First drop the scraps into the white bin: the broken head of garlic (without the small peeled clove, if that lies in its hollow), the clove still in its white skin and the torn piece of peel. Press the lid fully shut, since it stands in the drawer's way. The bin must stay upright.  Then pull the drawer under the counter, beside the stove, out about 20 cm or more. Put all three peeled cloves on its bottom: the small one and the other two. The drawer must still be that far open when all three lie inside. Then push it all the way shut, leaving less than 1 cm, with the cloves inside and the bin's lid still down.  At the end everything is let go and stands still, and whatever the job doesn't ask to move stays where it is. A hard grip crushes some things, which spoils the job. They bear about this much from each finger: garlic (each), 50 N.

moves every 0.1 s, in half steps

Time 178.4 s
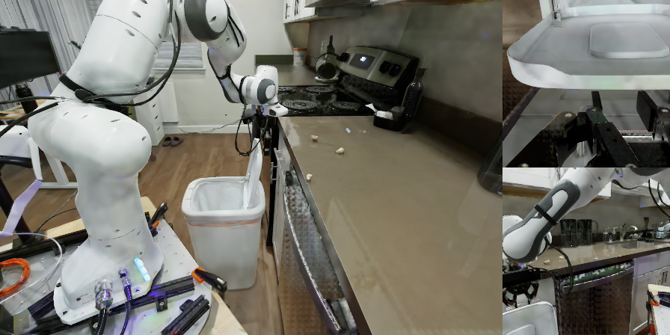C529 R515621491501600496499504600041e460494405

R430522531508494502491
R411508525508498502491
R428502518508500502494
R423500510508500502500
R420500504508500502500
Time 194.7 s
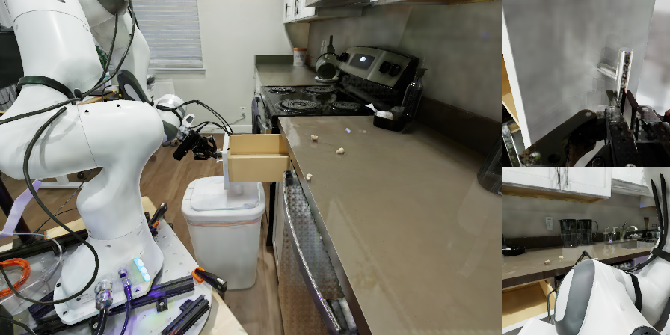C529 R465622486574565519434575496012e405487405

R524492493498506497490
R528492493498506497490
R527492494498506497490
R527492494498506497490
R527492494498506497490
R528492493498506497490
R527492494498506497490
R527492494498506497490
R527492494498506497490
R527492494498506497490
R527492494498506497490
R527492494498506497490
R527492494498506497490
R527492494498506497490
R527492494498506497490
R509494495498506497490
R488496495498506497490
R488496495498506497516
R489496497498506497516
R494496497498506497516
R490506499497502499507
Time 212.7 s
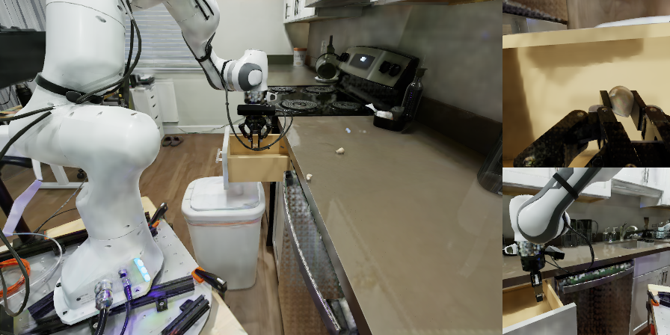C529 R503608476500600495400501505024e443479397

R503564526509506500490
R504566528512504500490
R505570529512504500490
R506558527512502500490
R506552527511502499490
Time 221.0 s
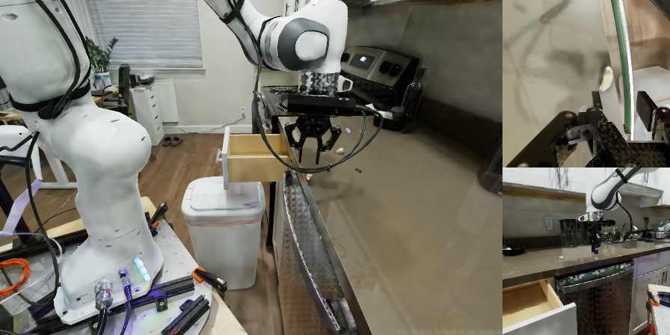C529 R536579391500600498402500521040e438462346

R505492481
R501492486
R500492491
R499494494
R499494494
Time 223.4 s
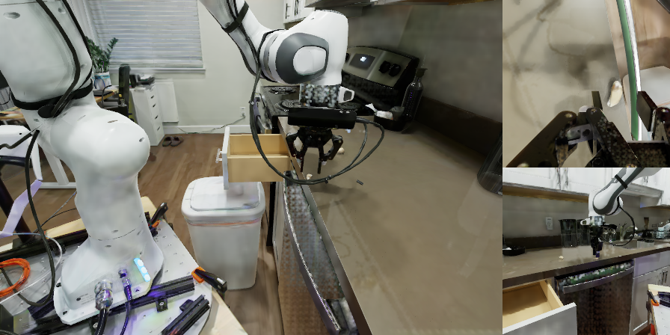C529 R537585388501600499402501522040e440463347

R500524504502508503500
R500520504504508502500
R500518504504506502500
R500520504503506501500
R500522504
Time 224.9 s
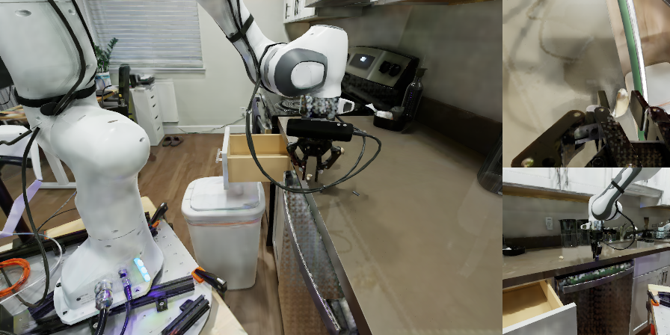C529 R538590389501600500403501526029e443463351

R497502502
R497502502
R497502502
R497502502
R497502502
R497502502501500502471
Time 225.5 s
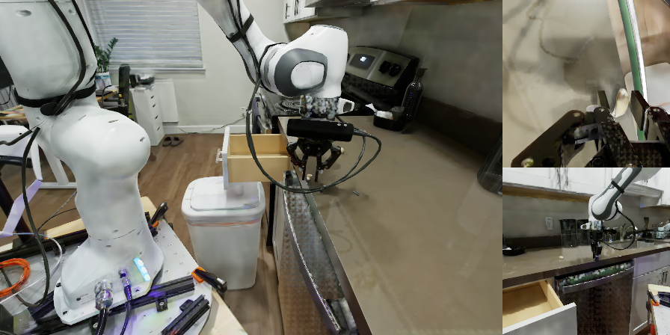C529 R538590389501600500403501526029e443463351

R497502502501500502471
R497504502498500501474
R504506500497500499485
R505504497497500499491
R505504497497500499491
R505504497497500499491
R505504497
R505504497
R505504497
R505504497
R505504497
R505504497
R505504497
R505504497
R505504497
R505504497
R505504497
R505504497
R505504497
R505504497
R505504497
R505504497
R505504497
R501462511
R495420524
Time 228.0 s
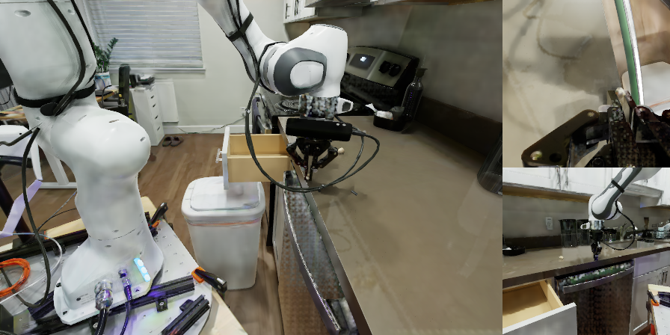C529 R537589390500600501403500525009e442463351

R488418551497498499491
R474422572
R464440583
R470458556
R470470556
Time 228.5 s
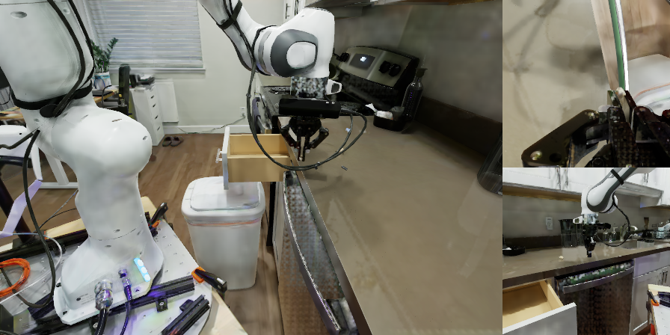C529 R533582404501600501402500522009e440463350

R472474560
R470476572497504502491
R476478559
R475480565
R475482569497504502491
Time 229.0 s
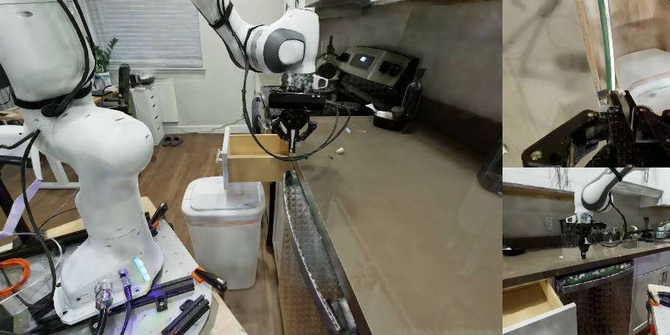C529 R529582415501600501402501521009e440463353

R472480580498504504491
R478480566498504504491
R479482567498506504491
R478482570497506502491
R473482582497506502491
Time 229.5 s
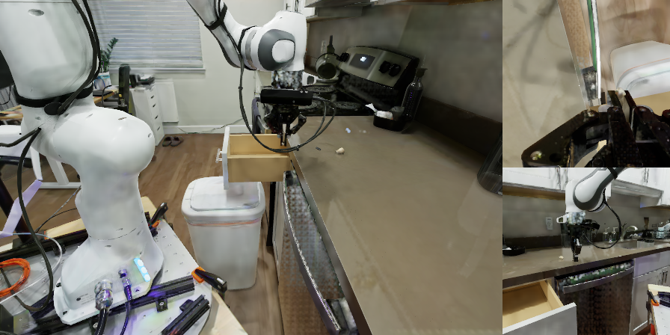C529 R524582429501600502402501520009e441463359

R478480566497504502491
R478482570496504505491
R477482573496506505491
R474480584496506505491
R479480567497506502491
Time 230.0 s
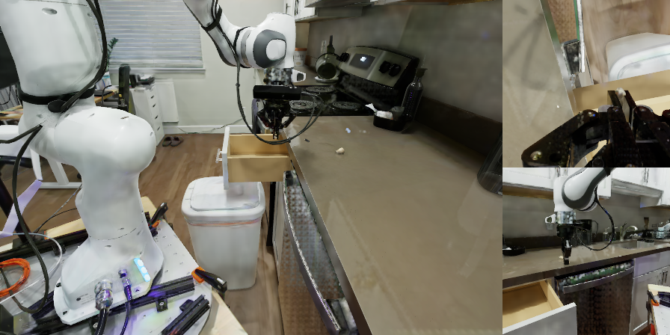C529 R519582443501600502402501519009e442465366

R478482570497504502491
R475482574495504503491
R471480583496506505491
R478480566496506505491
R478482570498506504491
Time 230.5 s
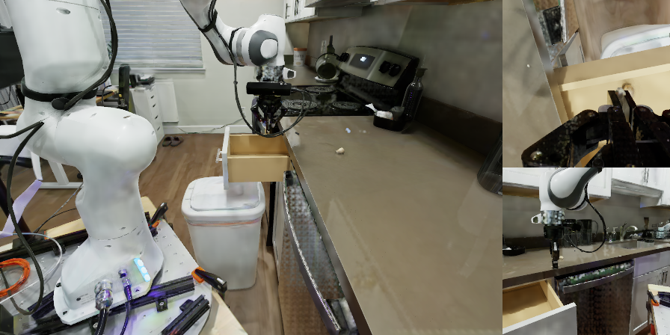C529 R515582456501600501402501518009e442467373

R477482573497506502491
R472480585497504502491
R476480567495504503491
R476484571496504505491
R478486575496506505491
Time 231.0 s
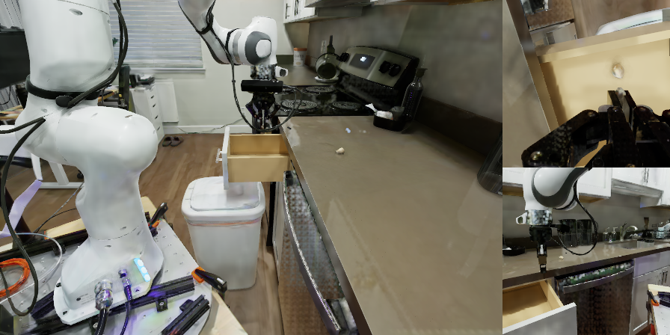C529 R510583470501600501401501517009e443470381

R474488584498506504491
R479486567497506502491
R479500567495506503491
R479514567495504503491
R477524573496504505491
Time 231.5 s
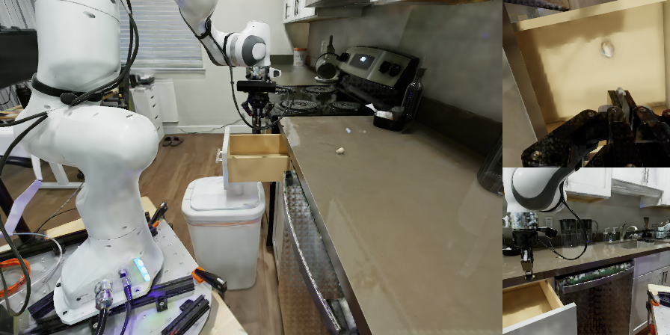C529 R506585482502600501401501517009e444474389

R483516556496506505491
R489532541497506502491
R495546528497506502492
R497562523
R500544521
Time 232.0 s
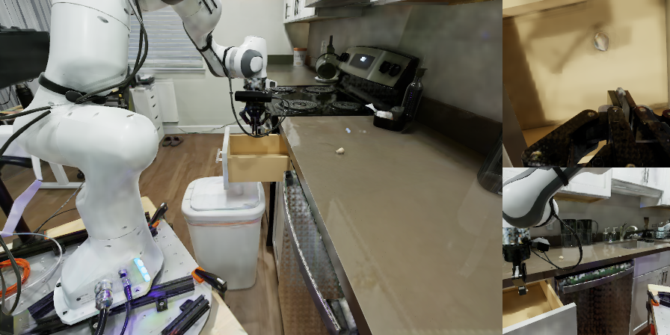C529 R503598489501600499401501516009e445480398

R503550517
R503554514503504501492
R502564512
R501548511
R501554506
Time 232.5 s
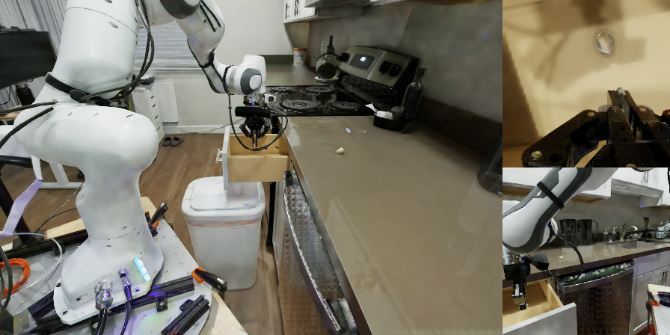C529 R503612490502600498401502516009e447486404

R501558506
R501562506
R500550504
R501544506
R502534508
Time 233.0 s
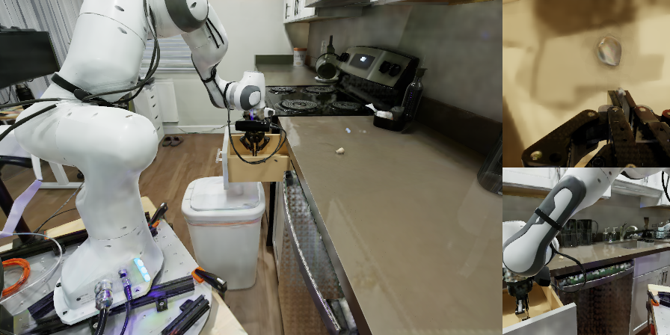C529 R503625489502600498401502517009e449492409

R500524509
R501518511
R502512512
R502508512
R503504514
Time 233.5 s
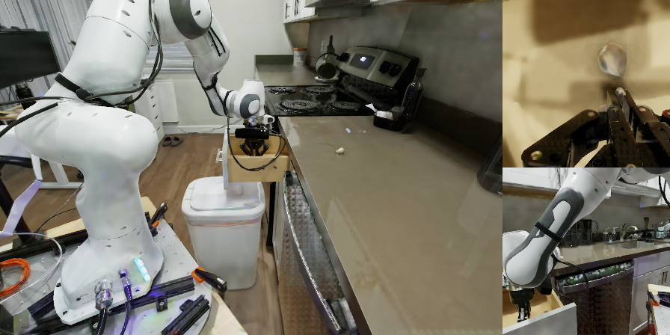C529 R503632489502600498402502517009e450495411

R503502514
R503500517
R503500517
R502500515
R502500515
R502500515
R502500515
R502500515
R502500515
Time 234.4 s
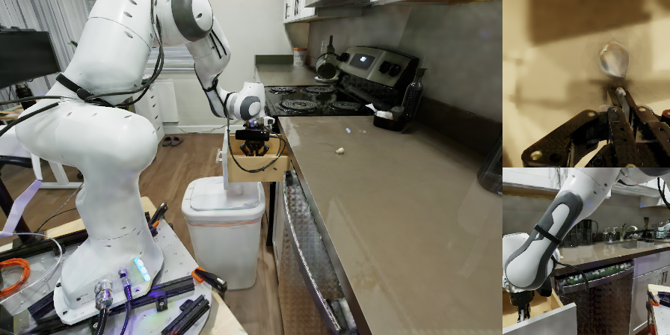C529 R503633489502600499402502517009e451496411

R502500512
R501500511
R500500500500500500492
hold
hold
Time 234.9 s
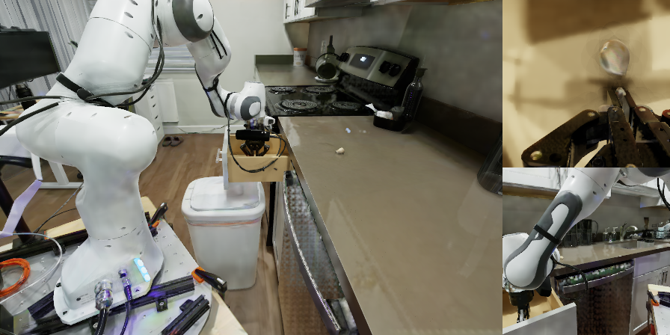C529 R503633490501600499402502517009e451496411

hold
R499500498500500500539
R499500498500500500539
R499500498500500500537
R496500498498500501527
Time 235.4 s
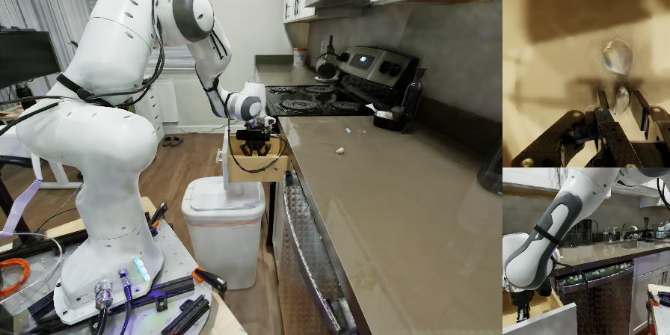C529 R504634490502600499402502518034e451496411

R495500499498500501518
R495498499498500501509
R496496500
R496496500
R496496500
R496496500
R496496500
R497496499
R497496499
R497450499
R499402498
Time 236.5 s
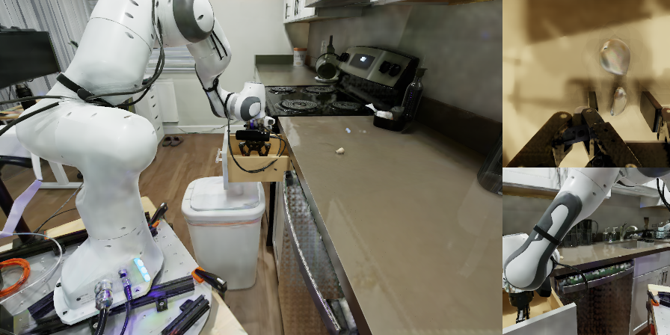C529 R503633490501600499402501517047e451496411

R501358497
R503324494
R504358486
R504358482499512498500
R502362478498518497500
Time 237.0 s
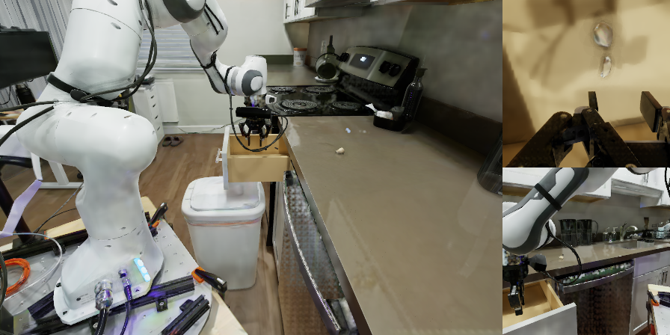C529 R503610492500600500402500518047e448486403

R504352475498524497500
R507336473498526497500
R533342453498530497500
R556354433499534498500
R575396421499532498500
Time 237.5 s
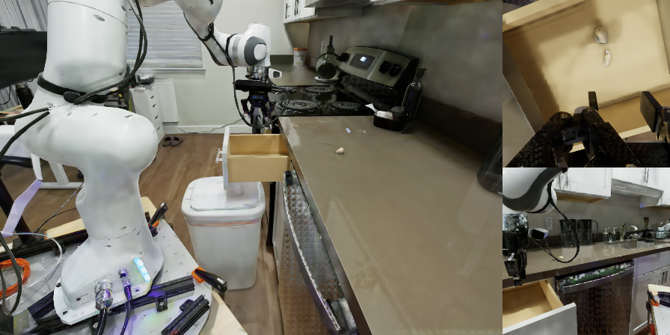C529 R507584488500600500405500532047e446478394

R581432415497528499500
R579458416497526499500
R554476437497520499500
R550484439499518498500
R551486436499516498500
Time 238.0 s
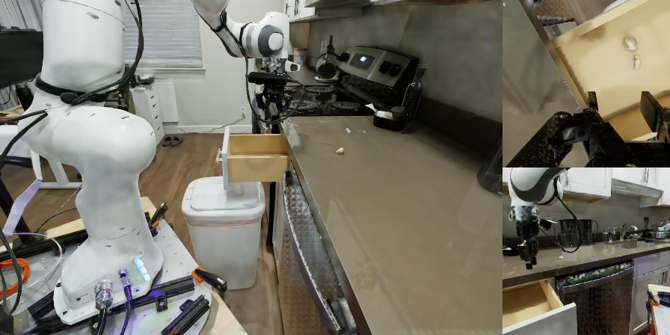C529 R521579477500600500410500543047e448475389

R561488426499518498500
R548488436500516500500
R552486434500516500500
R553486431500514500500
R561486426500516500500
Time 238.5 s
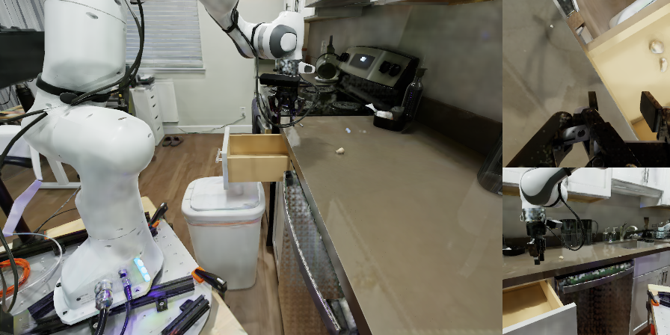C529 R531579469501600499413501550047e451475387

R545488438501512502500
R548488436501512502500
R551490436503512501500
R559490430503512501500
R548492443504510502500
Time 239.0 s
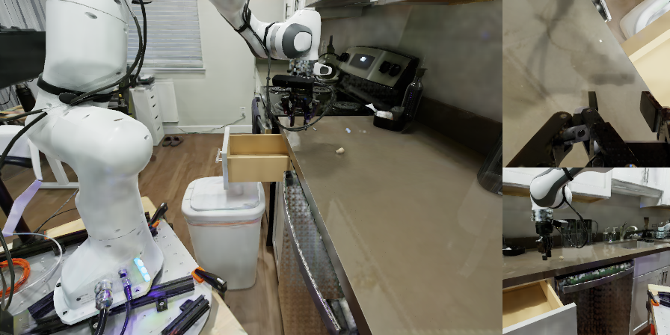C529 R542579458501600498418502557047e454475385

R552494443504510502500
R557494442504510502500
R566496437503512501500
R555494450503510501500
R559492450503510501500
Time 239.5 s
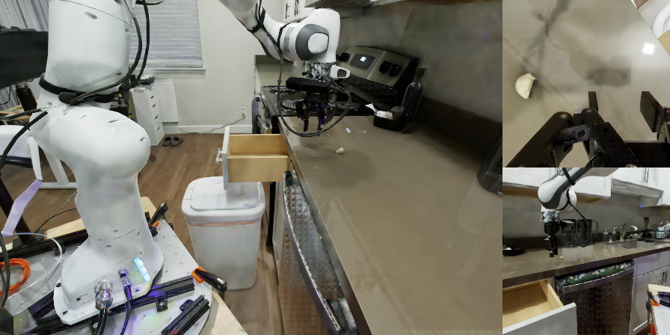C529 R552579447501600499423501563047e457476383

R564492450503512501500
R569492447503512501500
R559492455501510502500
R554492458501508502500
R547492466501508502500
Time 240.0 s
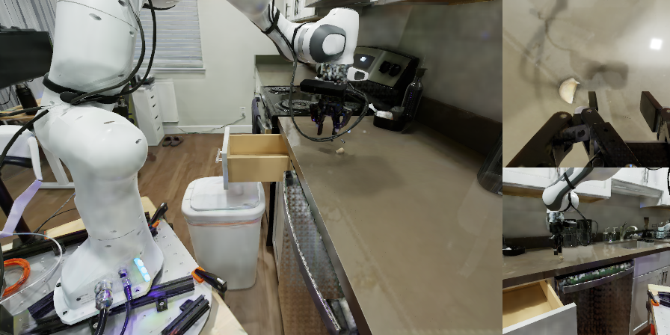C529 R562580438501600499427502569047e461477383

R542490469502506503500
R539490471504506502500
R535490476
R529490479
R524490482501502502500
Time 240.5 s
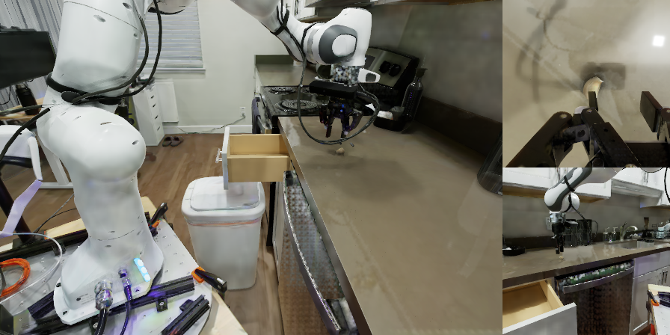C529 R568580434500600499429501571047e464479383

R522490483
R522488483501504502500
R524488482
R519488485
R514490488
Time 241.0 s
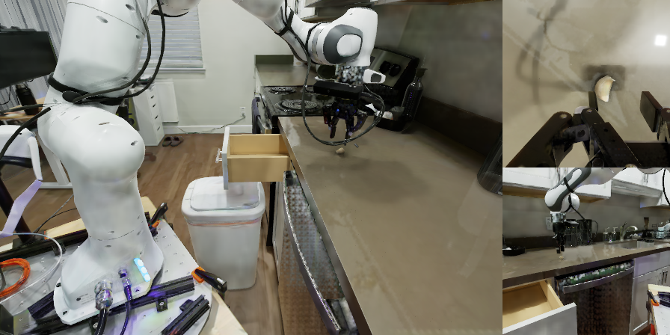C529 R570580432500600499431501572047e466480383

R509490492
R508488493
R508488493
R508488493
R506490494
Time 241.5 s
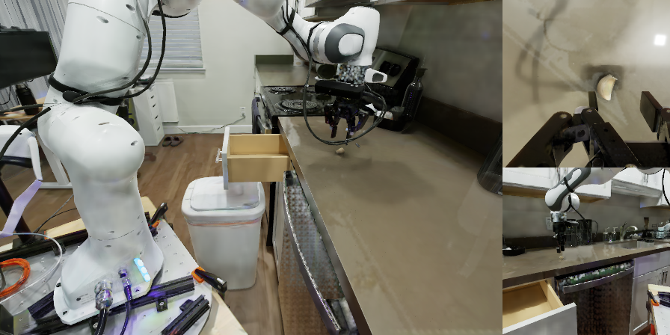C529 R571579431500600499431500572047e466480383

R504494495
R502498499
R500500500
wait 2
R502520499
R503534498
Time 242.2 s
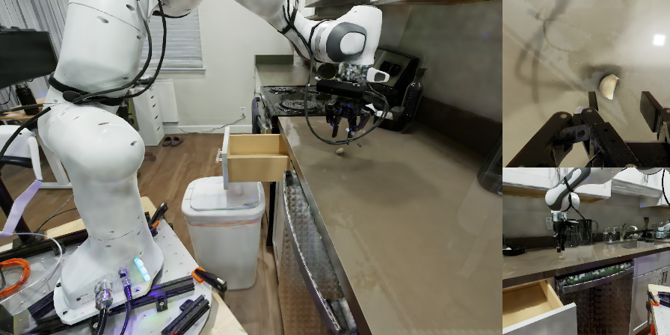C529 R571579431499600500431500572047e466481383

R505540497502502499500
R506542499
R507538501
R505534501
R503524501
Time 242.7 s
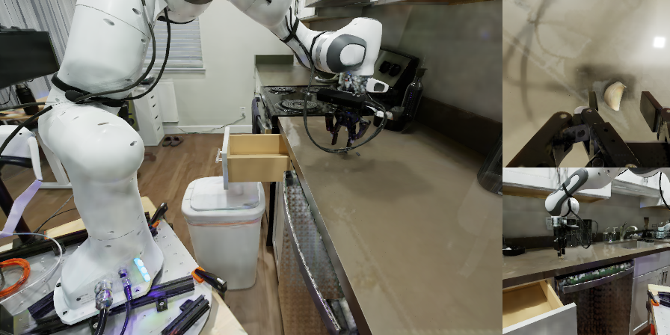C529 R572586430498600499431499573047e468483385

R501522502
R501520502
R499522503
R498524501
R498522501
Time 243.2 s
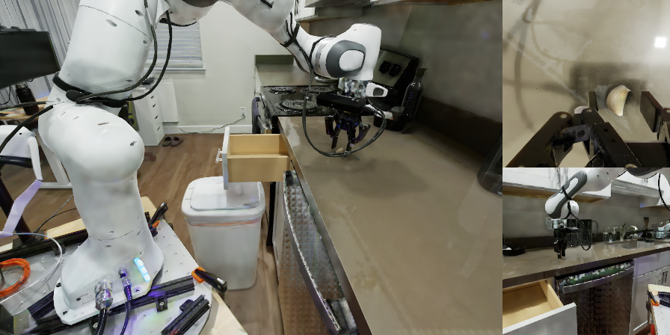C529 R572589430498600499431500573047e469484386

R498518501
R499512503
R499506503
R498504504
R498504504504500495489
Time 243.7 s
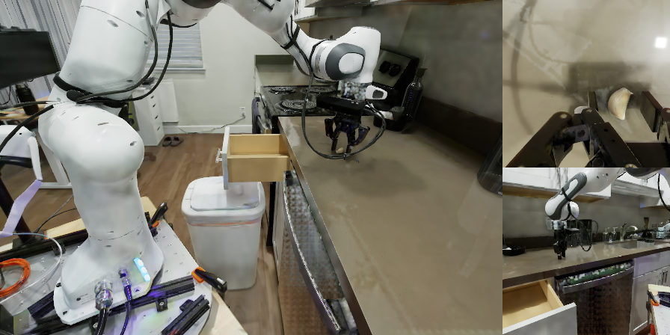C529 R572590430498600499431500573046e469484386

R498504504504500495489
R496502500502500496492
R494502497
R494502497
R494502497
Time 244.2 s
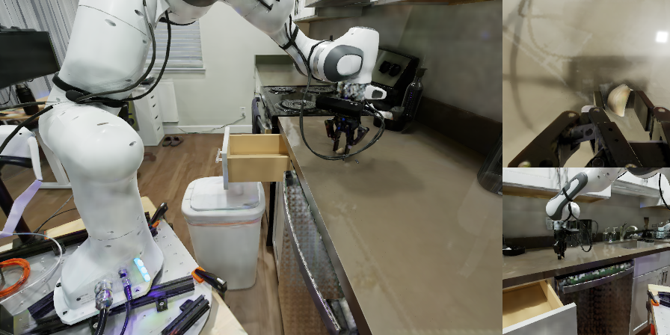C529 R573590431500600501431500573036e469483385

R494502497
R494502497
R494502497
R496502498
R496502498498500501464
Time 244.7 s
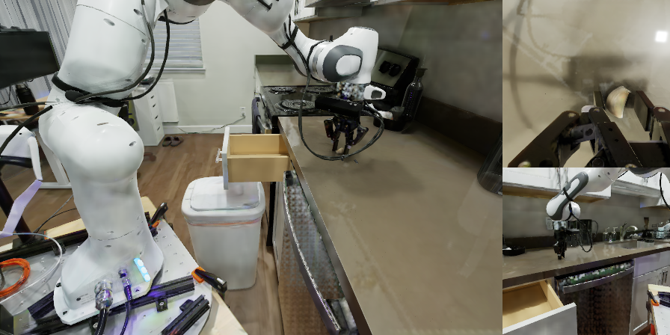C529 R572590431501600501431499573034e468483385

R498502497498500501464
R500504496498500501467
R504504491496500500478
R506504490496502500479
R506504490496502500479
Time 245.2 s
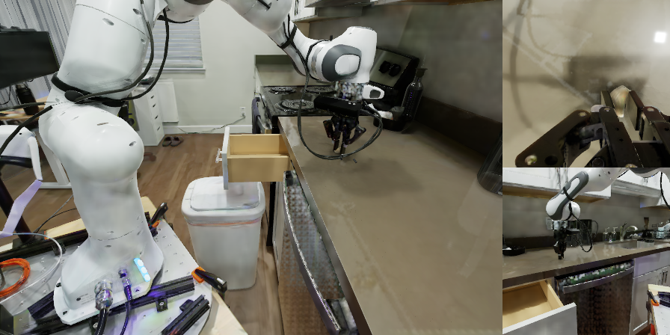C529 R571590432500600501431499572021e468482385

R504504491498502501479
R505504493
R505504493
R505504493
R505504493
R505504493
R505504493
R505504493
R505504493
R505504493
R505504493
R505504493
R505504493
R505504493
R505504493
R505504493
R505504493
R505504493
R495462503498494501490
R485420513498486501490
R465418536498484501490
R449422564502482499490
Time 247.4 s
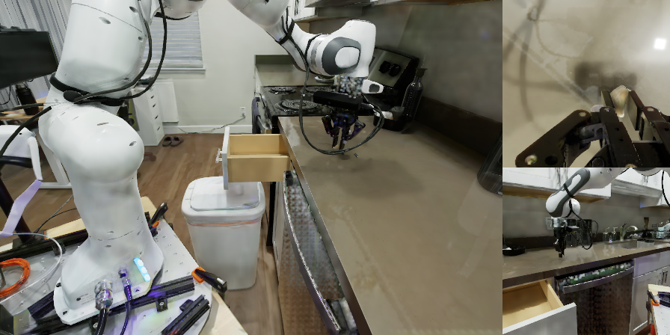C529 R570587431500600499428500570021e467481384

R435440581502482499490
R445460566502486499490
R443474562502488499490
R442480560502490499490
R436480569502490499490
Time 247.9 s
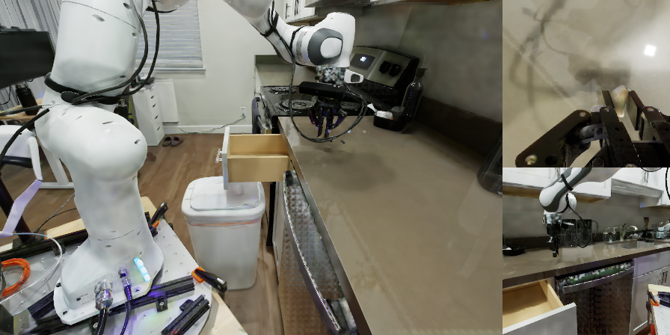C529 R559582444499600499421500561021e462478384

R448478557503494498490
R446476563503494498490
R444476564503494498490
R438478572503492498490
R450478561502494496490
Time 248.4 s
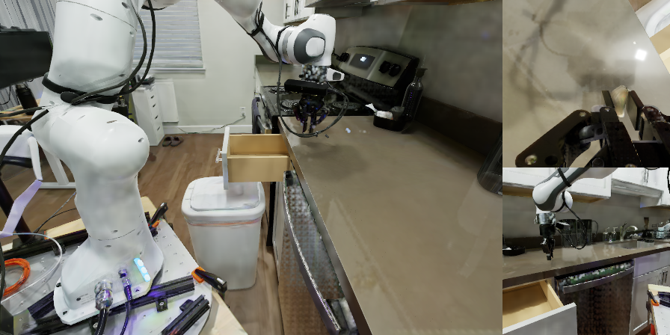C529 R549582453498600498417500556021e459478386

R448478562502494496490
R445478566504494495490
R440478573505492497490
R451478560505494497490
R451478563505494497490
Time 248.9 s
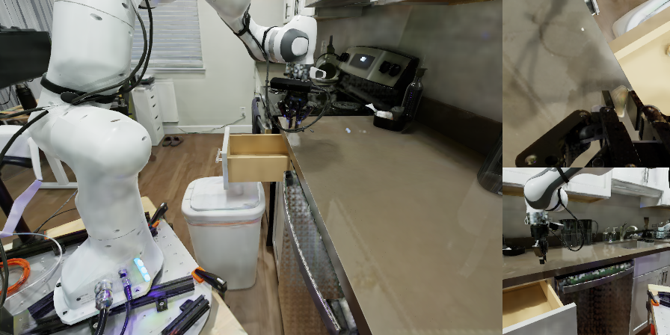C529 R538582464498600498413499550020e456477388

R450478565504494495490
R441478575504492495490
R453478563504494495490
R452478569504494495490
R454478572505494497490
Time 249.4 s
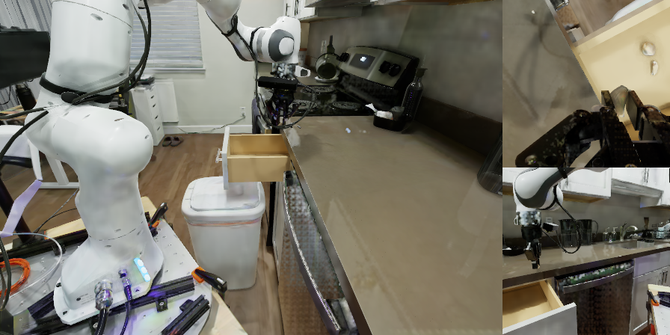C529 R526583474498600498410500543020e453477390

R447478581505492497490
R462476570505494497490
R460480576504494495490
R458484579504494495490
R451488588504492495490
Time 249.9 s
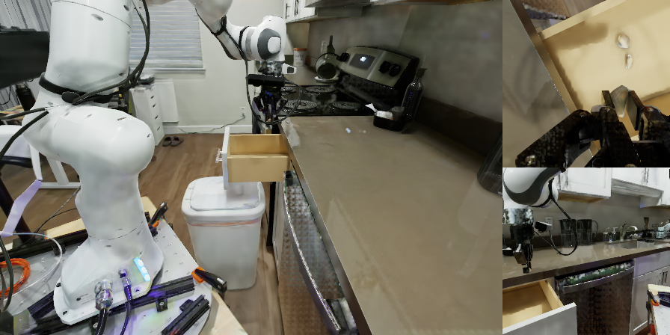C529 R516582484499600499407499537020e450478392

R461490577502494496490
R462502579502492496490
R462512579503492498490
R457520587503490498490
R469514575503492498490
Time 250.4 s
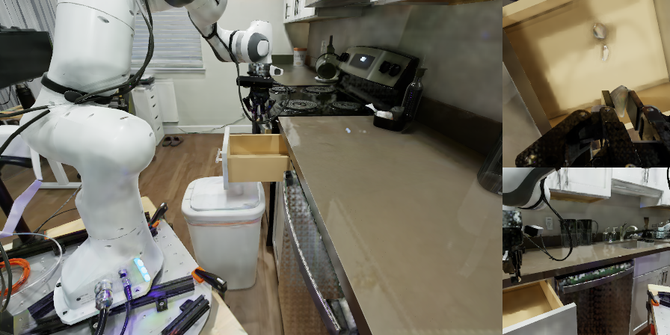C529 R507584493499600498405499531020e449480396

R480532566505490497490
R490550556505490497490
R493570552505488497490
R498554545505490497490
R504560539505488497490
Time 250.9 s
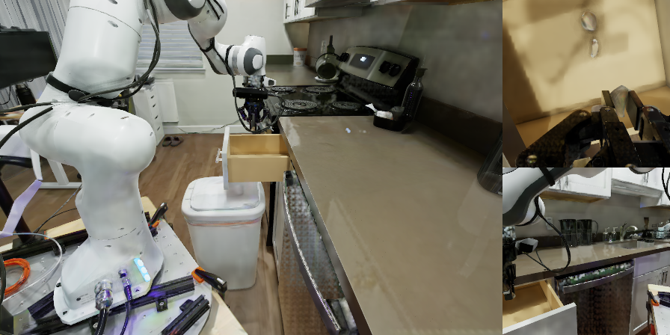C529 R501597499499600497403499524020e450485402

R508562534505488497490
R511572531505486497490
R510556529505488497490
R509564527506492499490
R508568526506494499490
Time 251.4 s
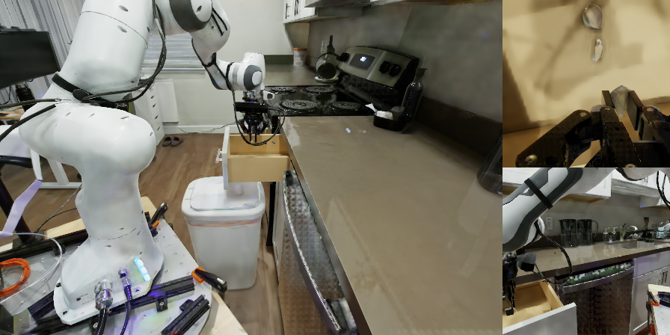C529 R501611499500600497402500519020e452491407

R509574525506496499490
R509560525506496499490
R509556525506498499490
R510546526509498500490
R510538526509498500490
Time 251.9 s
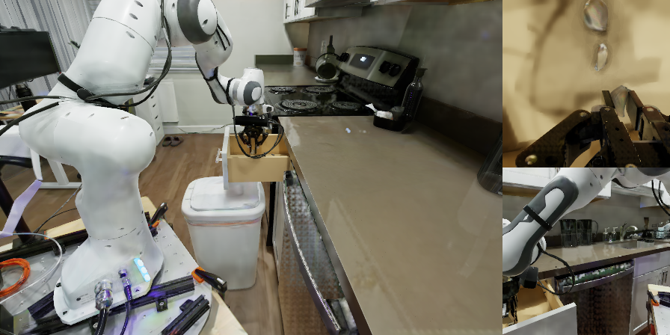C529 R501624499500600497402501518020e453497411

R510534526507498501490
R509526525507498501490
R509520527507498501490
R510514529507498501490
R511510531507498501490
